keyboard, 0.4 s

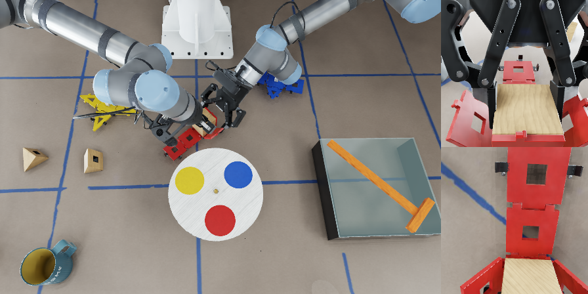R -16 748 425, 30 91 30, -71 0 70, 53. L 1 787 438, -57 64 -52, -68 0 74, 88. Camera 819, 4 91 41, 100 -5 0

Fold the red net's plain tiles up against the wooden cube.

R> x40
